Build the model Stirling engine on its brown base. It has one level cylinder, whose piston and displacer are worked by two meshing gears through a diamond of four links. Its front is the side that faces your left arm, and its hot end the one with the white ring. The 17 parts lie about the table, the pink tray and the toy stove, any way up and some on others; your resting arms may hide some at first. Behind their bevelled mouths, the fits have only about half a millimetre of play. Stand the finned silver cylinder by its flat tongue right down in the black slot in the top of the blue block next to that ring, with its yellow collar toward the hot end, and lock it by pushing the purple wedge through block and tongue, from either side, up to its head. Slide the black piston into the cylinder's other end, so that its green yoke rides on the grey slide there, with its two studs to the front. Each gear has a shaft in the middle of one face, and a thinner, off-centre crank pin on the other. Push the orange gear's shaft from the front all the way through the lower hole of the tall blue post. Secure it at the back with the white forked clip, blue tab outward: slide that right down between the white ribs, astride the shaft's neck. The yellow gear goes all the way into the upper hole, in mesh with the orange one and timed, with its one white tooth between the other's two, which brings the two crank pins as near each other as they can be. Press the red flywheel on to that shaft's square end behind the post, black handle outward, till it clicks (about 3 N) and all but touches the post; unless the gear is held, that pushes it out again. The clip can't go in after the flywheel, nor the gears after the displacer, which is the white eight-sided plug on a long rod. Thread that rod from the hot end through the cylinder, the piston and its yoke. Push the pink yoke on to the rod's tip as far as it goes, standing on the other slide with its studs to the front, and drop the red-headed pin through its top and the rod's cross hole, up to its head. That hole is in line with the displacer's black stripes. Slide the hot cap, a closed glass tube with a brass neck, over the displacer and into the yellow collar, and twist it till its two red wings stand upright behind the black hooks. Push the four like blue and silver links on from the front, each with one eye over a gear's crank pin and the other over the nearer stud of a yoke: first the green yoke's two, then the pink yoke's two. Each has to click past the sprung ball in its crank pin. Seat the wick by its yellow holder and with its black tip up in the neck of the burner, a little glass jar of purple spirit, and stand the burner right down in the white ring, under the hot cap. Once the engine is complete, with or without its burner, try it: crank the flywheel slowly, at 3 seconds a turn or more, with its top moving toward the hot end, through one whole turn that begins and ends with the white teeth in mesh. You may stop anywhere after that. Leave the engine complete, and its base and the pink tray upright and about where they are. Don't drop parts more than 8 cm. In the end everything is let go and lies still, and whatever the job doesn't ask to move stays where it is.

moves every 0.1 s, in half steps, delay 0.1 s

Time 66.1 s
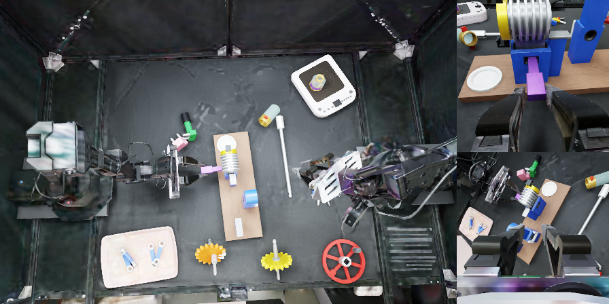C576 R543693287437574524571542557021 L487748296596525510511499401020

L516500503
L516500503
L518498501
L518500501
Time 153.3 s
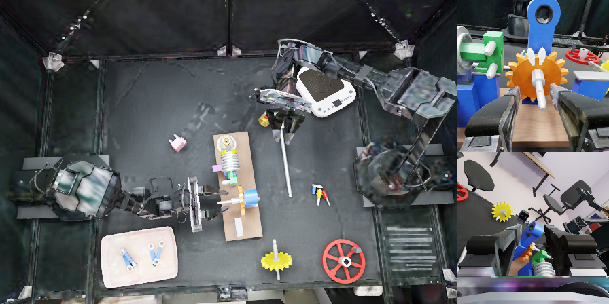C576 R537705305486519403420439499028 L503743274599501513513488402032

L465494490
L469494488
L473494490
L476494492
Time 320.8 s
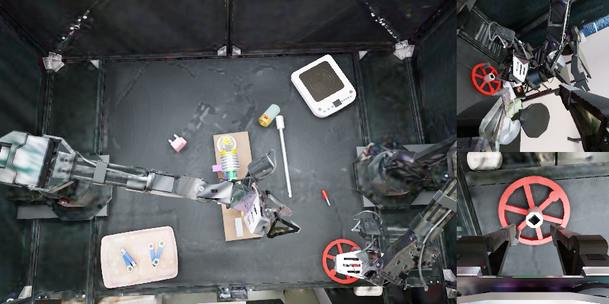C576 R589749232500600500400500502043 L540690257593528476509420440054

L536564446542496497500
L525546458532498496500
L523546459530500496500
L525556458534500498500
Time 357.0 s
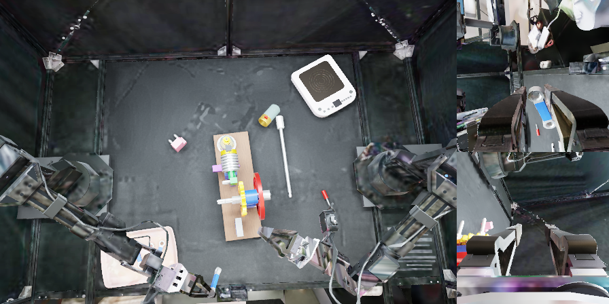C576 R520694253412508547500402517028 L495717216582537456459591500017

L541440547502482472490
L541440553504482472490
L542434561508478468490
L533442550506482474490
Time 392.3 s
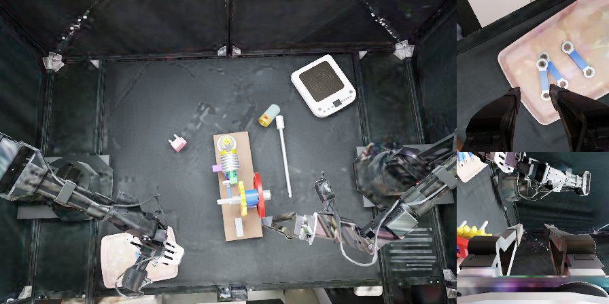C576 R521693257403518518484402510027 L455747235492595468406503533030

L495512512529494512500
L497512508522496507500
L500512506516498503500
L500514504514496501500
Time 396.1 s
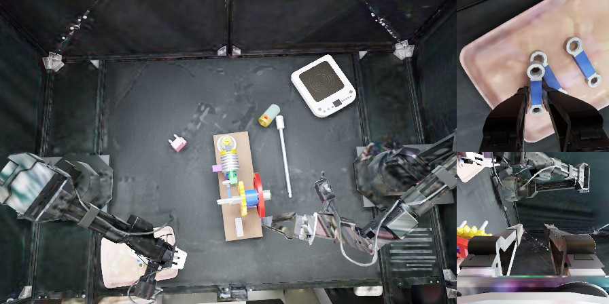C576 R521693257403518518484402510027 L453763237484598492404486525011

L500500500500500498489
L500500500500498500489
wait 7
L500470500
L498440500
L484432497491498487490
L477438490480494475490
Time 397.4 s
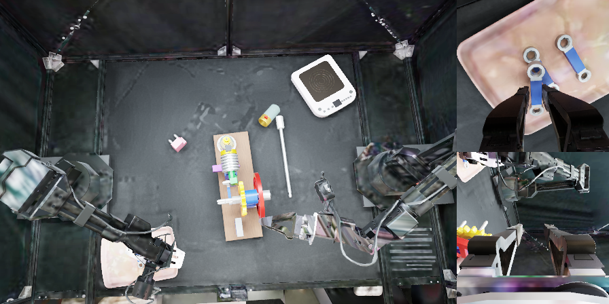C576 R521693257403518518484402510027 L451758237484598492404486524011

L485460487474490468490
L503476484472488466490
L519486485472484464490
L529488486474484462490
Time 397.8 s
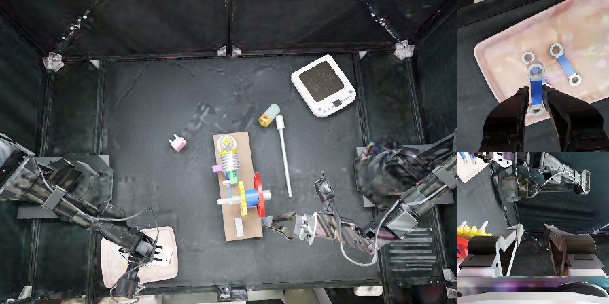C576 R521693257403518518484402510027 L449752235503598478402507518011

L537486490476484462490
L542484495477484460490
L546482501479482461490
L549480509481480461490
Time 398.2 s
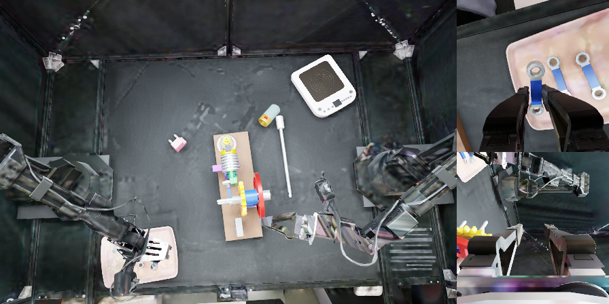C576 R521693257403518518484402510027 L455750234527590466405531506011

L553476518483478461490
L556474526485474461490
L556472536487472461490
L555470542489472461490
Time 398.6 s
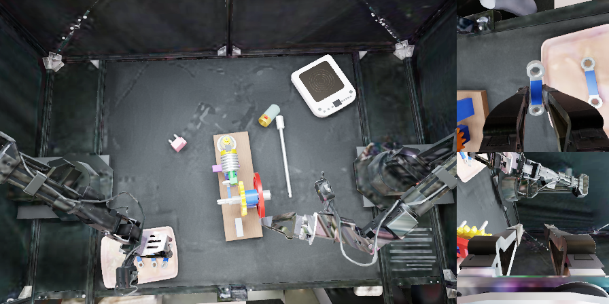C576 R521693257403518518484402510027 L463746236551577463415552491011

L553468548491472461490
L553464554493472459490
L548464559495472460490
L546462565497470460490
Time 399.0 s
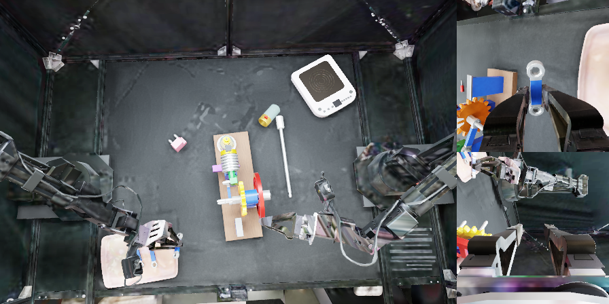C576 R521693257403518518484402510027 L471741243573561469432569476011

L544460569499470460490
L539462573501468462490
L535464574502468464490
L531464578504468464490
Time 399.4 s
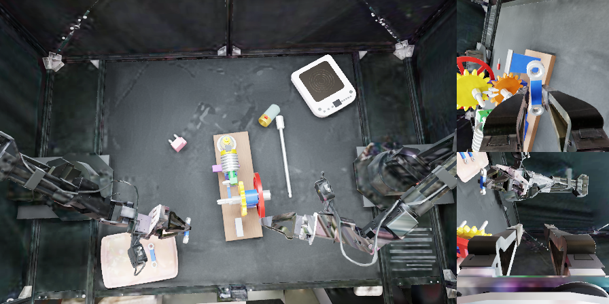C576 R521693257403518518484402510027 L478734254590541482456583465011

L529464578506470462490
L525464580508468462490
L527468576510470463490
L526476568510472467490
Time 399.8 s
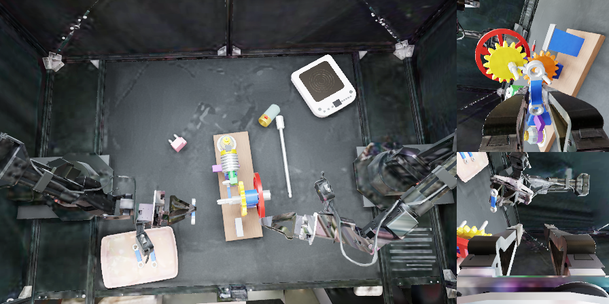C576 R521693257403518518484402510027 L482727267598520500482591463011

L521484551506480476490
L524500536503486484490
L529508522501492488490
L531510516499494490490
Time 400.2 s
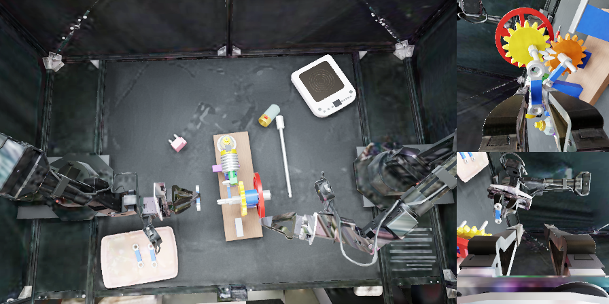C576 R521693257403518518484402510027 L485726274599507511497594467011

L529508514499496492490
L525506512498496494490
L521504511498496494490
L521504511498496494490
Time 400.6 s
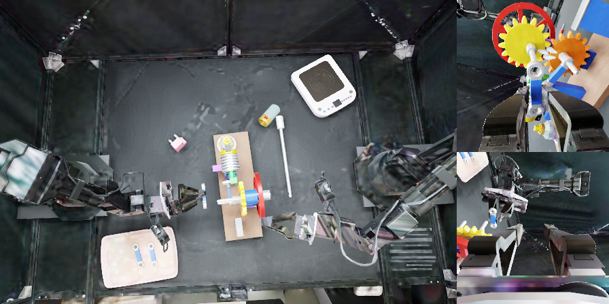C576 R521693257403518518484402510027 L489729276599504512500594467011

L521504511499496492490
L519504511498496494490
L515500509500496494490
L511496509
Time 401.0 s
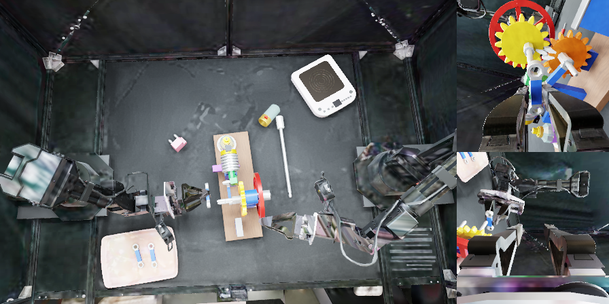C576 R521693257403518518484402510027 L491730276599502513503594467011

L507496509
L507496509
L507494509
L507494509
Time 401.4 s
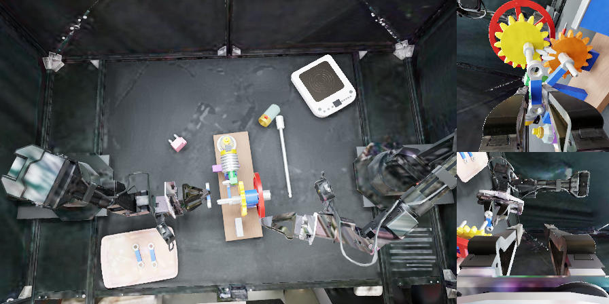C576 R521693257403518518484402510027 L491730277599501514504595468011

L506496506
L502498504
hold
hold
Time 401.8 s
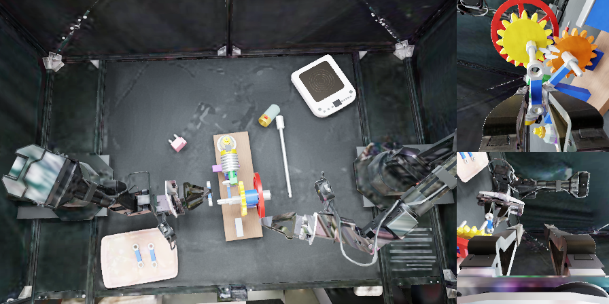C576 R521693257403518518484402510027 L492730278599500515505594467011

hold
L506500500
L512500501
L514500501
L514502503
L508504503
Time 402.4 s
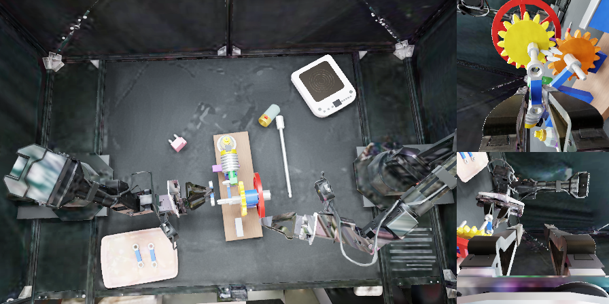C576 R521693257403518518484402510027 L494730278599499515506594467011

L504504500
hold
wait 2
L504500500
L506502500502500502490
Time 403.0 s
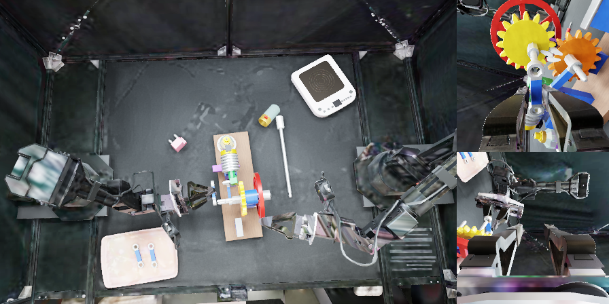C576 R521693257403518518484402510027 L495730278599500515505594467011

L508500501
L510500501
L512500501
L512500501
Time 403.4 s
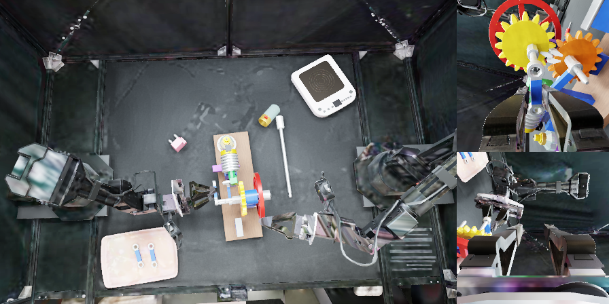C576 R521693257403518518484402510027 L496730278599500515505594467011

L512502501
L514500501
L514502501
L512502499
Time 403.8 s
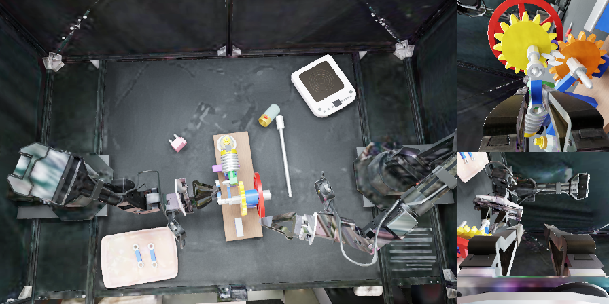C576 R521693257403518518484402510027 L498730279599500515505594467011

L512500499
L510500499
L512500501
L514500501
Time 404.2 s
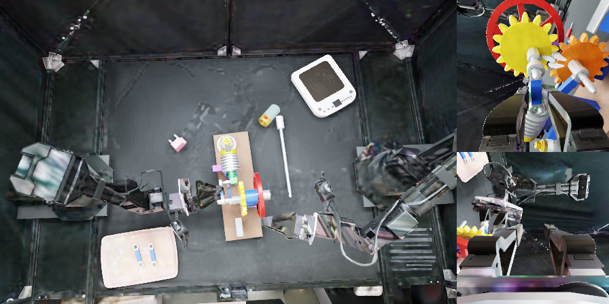C576 R521693257403518518484402510027 L500730279599500515505594467011

L516500501
L516500501
L514500501
L516498501
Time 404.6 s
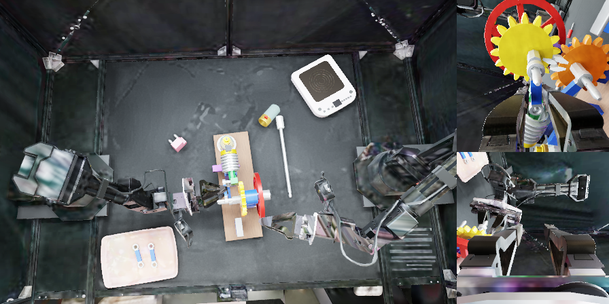C576 R521693257403518518484402510027 L503730279599500515505594467011

L516500501
L514500501
L508500499
L504500498
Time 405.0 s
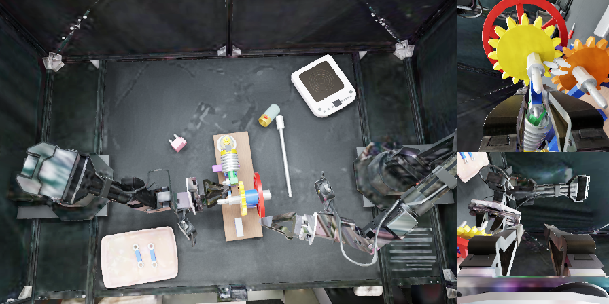C576 R521693257403518518484402510027 L505730280599500515505594467011

hold
hold
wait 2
L502500500502500500514
L502498498500502500512
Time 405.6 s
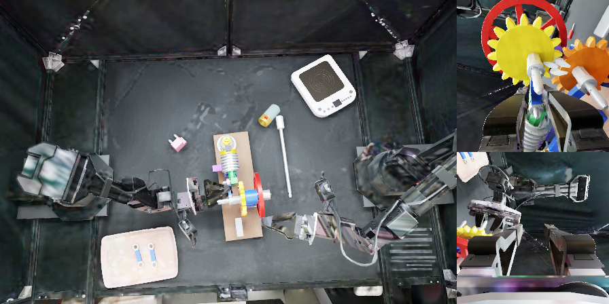C576 R521693257403518518484402510027 L505730280599500515504594467012

L500500498500502500510
hold
hold
hold
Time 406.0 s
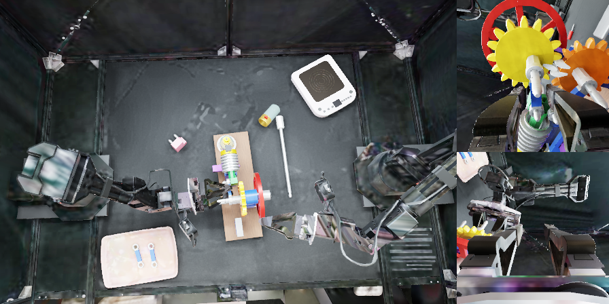C576 R521693257403517518484402510027 L506730279599500514504595468023

L478500499
L462500496
L454498493
L467496488
L471496486
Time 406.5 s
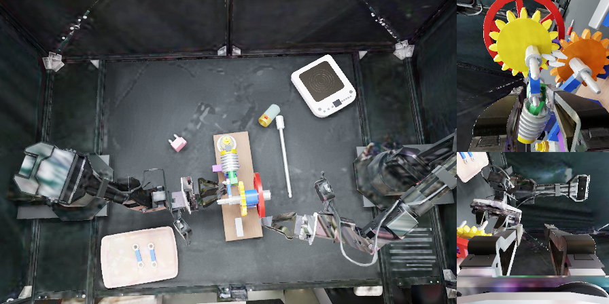C576 R521693257403517518484402510027 L501730280599501515504595468023

L471498488
L471496490
L475496490
L477496490
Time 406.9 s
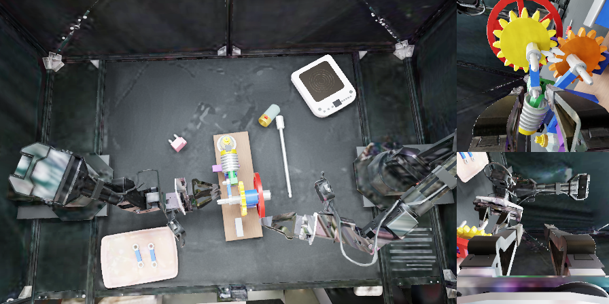C576 R521693257403517518484402510027 L497730279599500515505595468023

L477498488
L475500488
L479498491
L487498491
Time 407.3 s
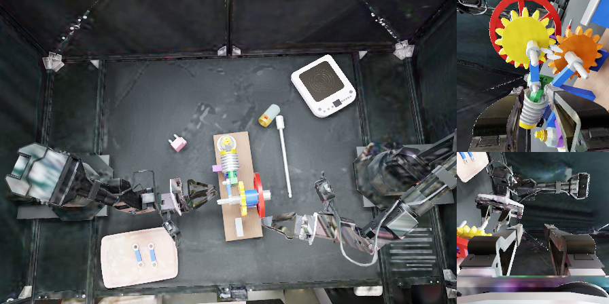C576 R521693257403517518484402510027 L494730279599500515505595468023

L490498493
L492498493
L493500491
L492500493
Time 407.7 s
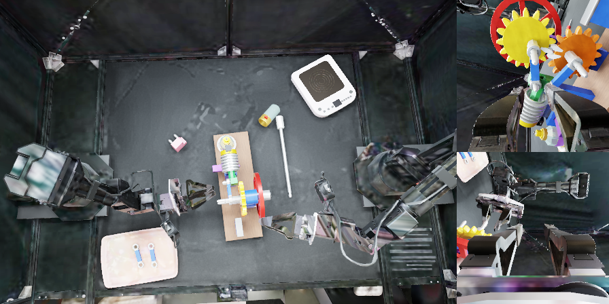C576 R521693257403517518484402510027 L494730279599500515505595468023

L494500494
L498500496
hold
hold
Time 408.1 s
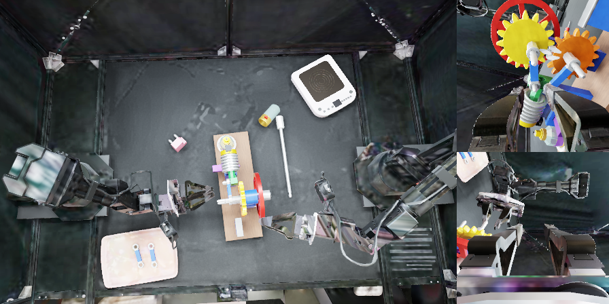C576 R521693257403517518484402510027 L493730278599500514505595468023

hold
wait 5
R513456485503498508495 L486460501506492498532
R526412466507496516495 L472418500510486497532
R531394460509494519500 L471426508506484504519
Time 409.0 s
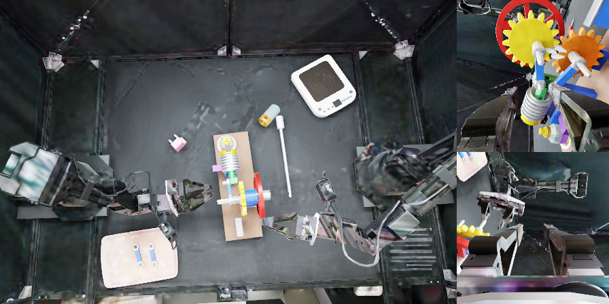C576 R522690256403515518486401508024 L492725278598499517506595470043

R526400464509492517500 L476458523499482514500
R522410473511492513500 L482480535497482522500
R515434483507496511500 L486488527497486516500
R511434481509492511500 L494502524493492518500
